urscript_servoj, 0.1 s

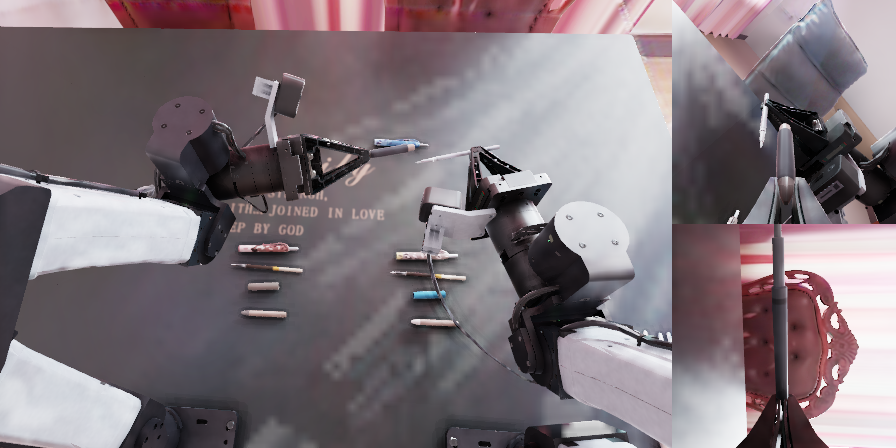R joints 9 79 10 62 -7 -90, 347 -159 146, 96 26 -12, 12 2 99, 3. L joints -14 100 34 65 63 -47, 322 -5 176, 23 -97 -1, -64 -16 75, 9. Camera 59 -11 557, 41 6 -91, 7 -100 -3
servoj([0.1488, 1.3775, 0.1790, 1.0798, -0.1200, -1.5719]) # right
rq_move(246) # right
servoj([-0.2506, 1.7527, 0.5887, 1.1269, 1.0943, -0.8196]) # left
rq_move(232) # left

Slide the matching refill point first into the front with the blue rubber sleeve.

servoj([0.1410, 1.3344, 0.1894, 1.1270, -0.1169, -1.5725]) # right
rq_move(255) # right
rq_move(255) # left
